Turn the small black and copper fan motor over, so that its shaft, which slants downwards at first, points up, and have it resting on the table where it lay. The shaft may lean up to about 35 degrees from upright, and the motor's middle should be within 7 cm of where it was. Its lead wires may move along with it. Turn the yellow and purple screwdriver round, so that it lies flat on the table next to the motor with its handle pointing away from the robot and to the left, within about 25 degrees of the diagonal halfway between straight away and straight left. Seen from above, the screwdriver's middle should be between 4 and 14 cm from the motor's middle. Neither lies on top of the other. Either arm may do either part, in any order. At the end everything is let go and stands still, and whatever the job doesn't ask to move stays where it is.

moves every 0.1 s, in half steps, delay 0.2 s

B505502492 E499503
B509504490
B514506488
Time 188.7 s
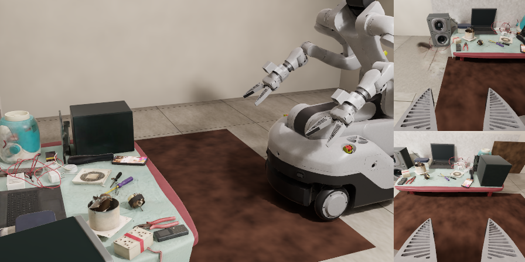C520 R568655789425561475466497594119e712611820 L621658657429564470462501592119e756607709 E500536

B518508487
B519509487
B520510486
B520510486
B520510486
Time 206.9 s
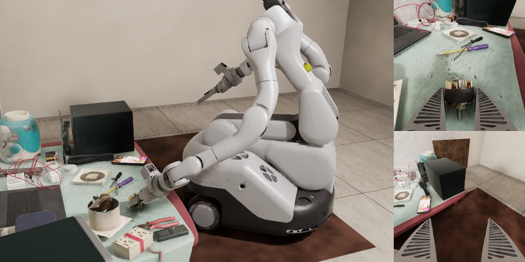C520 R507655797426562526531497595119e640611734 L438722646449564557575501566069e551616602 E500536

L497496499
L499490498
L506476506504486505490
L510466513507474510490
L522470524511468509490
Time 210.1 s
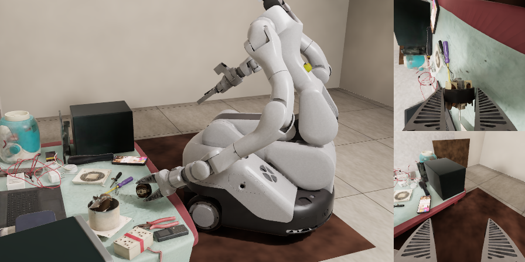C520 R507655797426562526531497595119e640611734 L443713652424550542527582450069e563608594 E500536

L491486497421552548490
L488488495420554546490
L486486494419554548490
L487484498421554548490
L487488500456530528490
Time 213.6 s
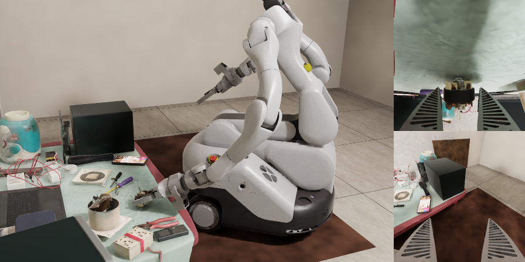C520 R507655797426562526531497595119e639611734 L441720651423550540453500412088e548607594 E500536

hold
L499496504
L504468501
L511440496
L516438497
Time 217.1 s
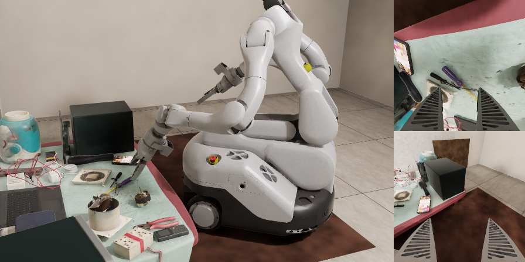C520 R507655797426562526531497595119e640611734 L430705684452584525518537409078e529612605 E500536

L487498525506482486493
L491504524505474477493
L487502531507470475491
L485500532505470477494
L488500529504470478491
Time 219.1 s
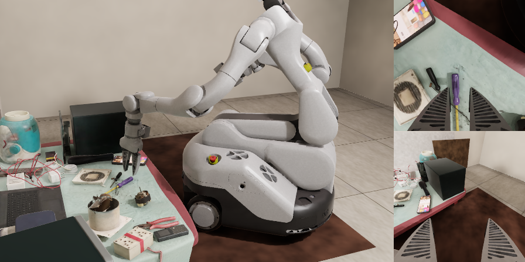C520 R507655797426562526531497595119e639611734 L424712696487599508581516443043e495603633 E500536

L502508506
L500508506e484480503
L499508503e482476502
L484500490
L490502495500496500500
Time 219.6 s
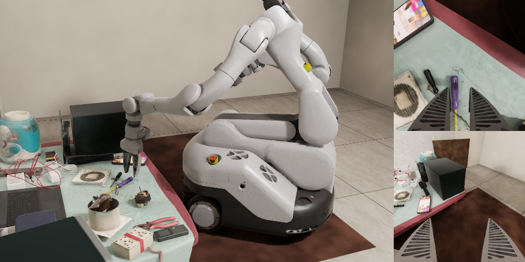C520 R507655797426562526531497595119e639611734 L425714697488599508581515444043e494601635 E500536

L498506501
L501504504
L501502504e492490502
L501502504e492490502
L493496498
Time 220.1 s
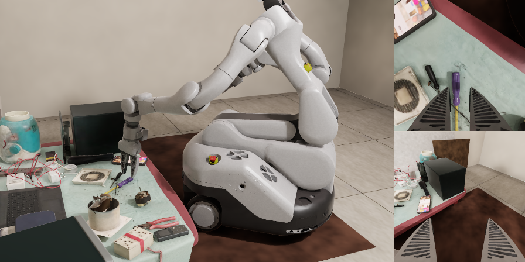C520 R507655797426562526531497595119e639611734 L425716697488599507582514444043e492600635 E500536

L497498499
hold
hold
hold
hold
hold
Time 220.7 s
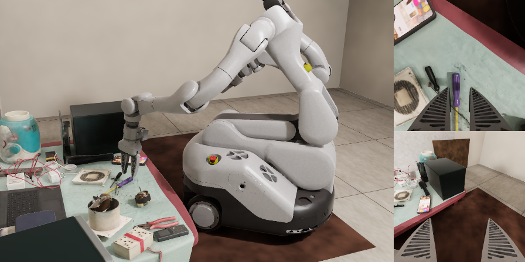C520 R507655797426562526531497595119e639611734 L424715697488599508582515445043e491599635 E500536

L496500501
L494502500
L492502502499498498500
L494502506
L494502508e486482509
L494502508e485480507
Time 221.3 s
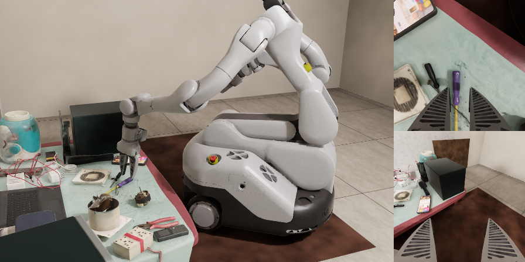C520 R507655797426562526531497595119e639611734 L422716696488599507584513447043e490598637 E500536

L480496498
L487496498
L497502503
L500506506
L500508508
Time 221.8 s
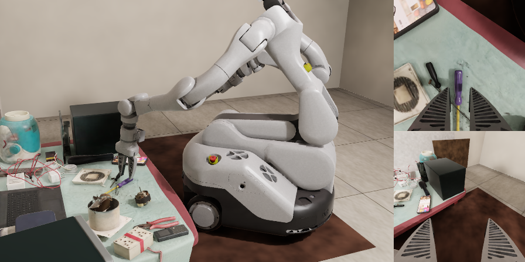C520 R507655797426562526531497595119e639611734 L421717696488599507583513447043e488595639 E500536

L500506508e490486507
L500506508e489484505
L487500498
L493502498
L499506504
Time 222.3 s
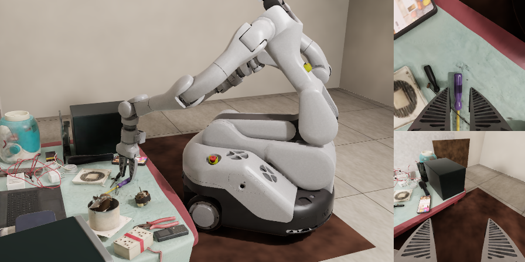C520 R507655797426562526531497595119e639611734 L421719696488599507583514446043e487594641 E500536

L500508508
L502508508
L502504506
L502504506
L500506506e492490509
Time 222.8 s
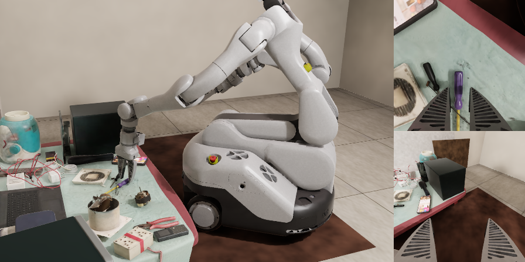C520 R507655797426562526531497595119e639611734 L420721696488599507583513447043e487594642 E500536

L500508508e493488511
L491500505
L495504504
L500504506
L502504508
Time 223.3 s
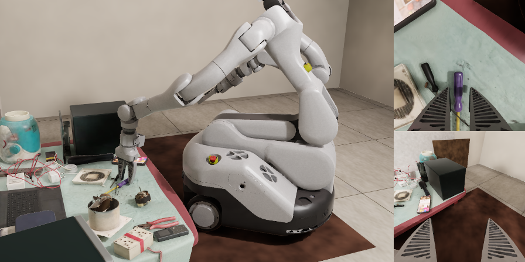C520 R507655797426562526531497595119e639611734 L420723696488599507583513447043e486593644 E500536

L500506508
L500504506
L500504508
L500506508
L502504508
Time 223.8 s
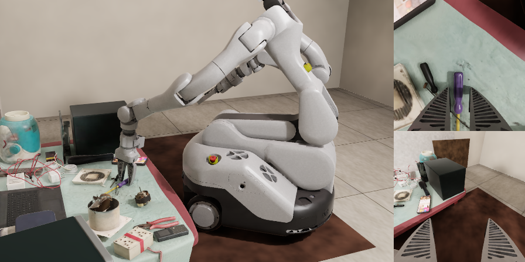C520 R507655797426562526531497595119e640611734 L420725696488599507584513447043e486593645 E500536

L500500500
hold
hold
L503500503
L503498503500500500490
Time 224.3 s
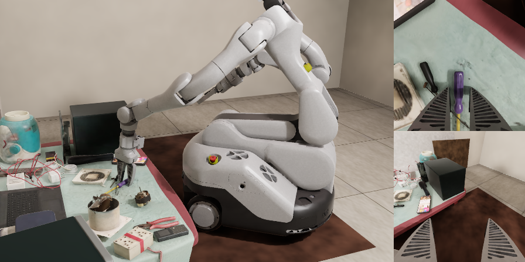C520 R507655797426561526531497595119e640611734 L419725696488599507583514447043e486593646 E500536

L503496501500500500490
L502496499500498500462
L501498497499498498467
L501500497499500498481
L500498500500500500482
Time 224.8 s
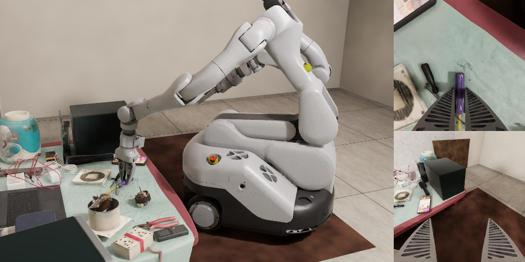C520 R507655797426561526531497595119e640611734 L420724697488599507584514447019e486593645 E500536

L500498500498500501482
L500464500
L500430500
L491400497
L489386491
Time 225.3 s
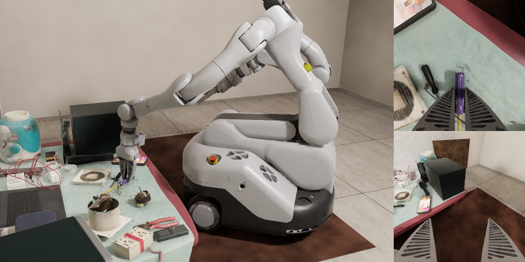C520 R507655797426561526531497595119e640611734 L421718698490599507583512446019e485592642 E500536

L487428493
L490474495e494480487
L496496495e495486497
L489492499
L494494502
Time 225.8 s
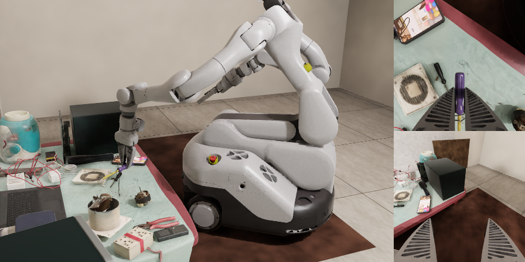C520 R507655797426561526531497595119e640611734 L421704696489599506583513446019e484587634 E500536

hold
hold
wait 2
L498496494500510500490
L498496488500520500490
L498494482499532498490
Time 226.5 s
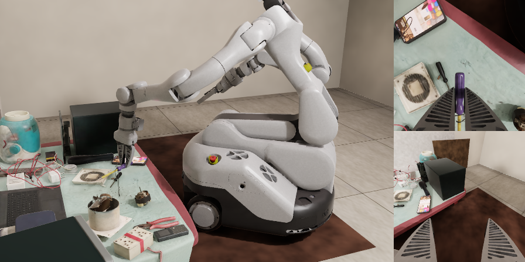C520 R507655797426561526531497595119e640611734 L420704696489599506582513444019e484585634 E500536

L499492475499538498490e488462487
L497488476499538498490e486458490
L486480475500538500490
L491486478500538500490
L496490474498538501490
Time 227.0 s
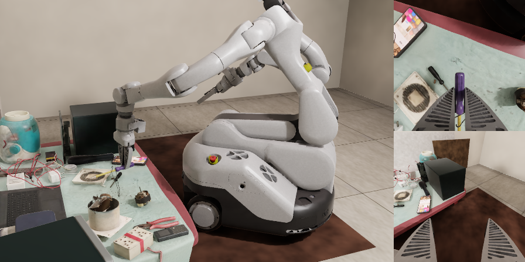C520 R507655797426561526531497595119e640611734 L420702691493599509561511421019e482579631 E500536

L494492473498540501490
L494492473498540501490
L495494476498540501490
L495494478498540501490
L497496478498540501490
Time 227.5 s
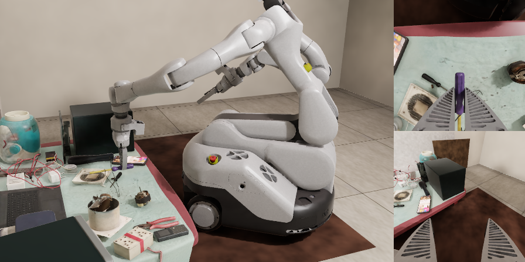C520 R507655797426561526531497595119e640611734 L420701685497599510530510405019e480574633 E500536

L498496480498540501490
L500496479497540499490
L498496482497540499490
L499496484498540501490
L499496484498538501490
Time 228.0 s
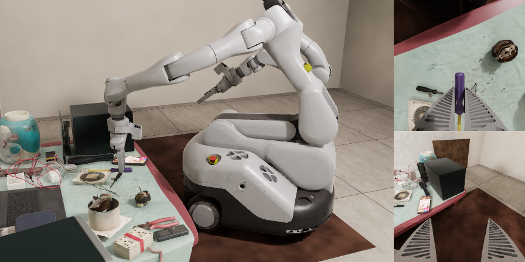C520 R507655797426561526531497595119e640611734 L420701678500600509495509401019e477569642 E500536

L500498479498538501490
L498498482498538501490
L497500482498540501490e498482540
L497500482498540501490e498486534
L481492487499538504490
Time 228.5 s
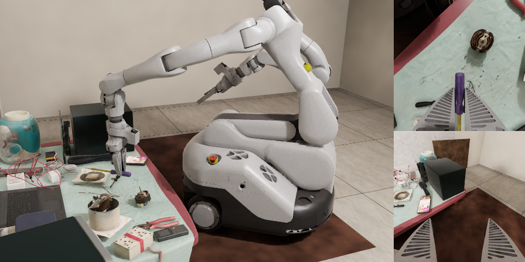C520 R507655797426561526531497595119e640611734 L422704672504600506461507408019e475565650 E500536

L490498487499538503490
L495504483499540503490
L494506481499540503490
L493508479501538502490
L493508479501538502490
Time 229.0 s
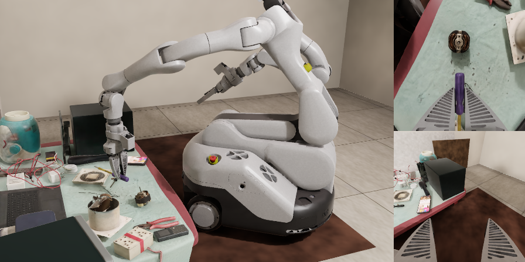C520 R507655797426561526531497595119e640611734 L420704667504600504431505428019e475563652 E500536

L495510478499540503490
L495510478499540503490
L495512478499538503490
L495512476499538503490
L495514478501538502490
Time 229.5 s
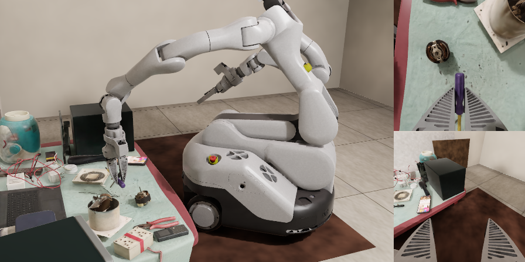C520 R507655797426561526531497595119e640611734 L419708661503600502411504456019e475563650 E500536

L495514478501538502490
L498508486500524500490
L498508488500522500490
L495516476499532503490
L499514484499524503490
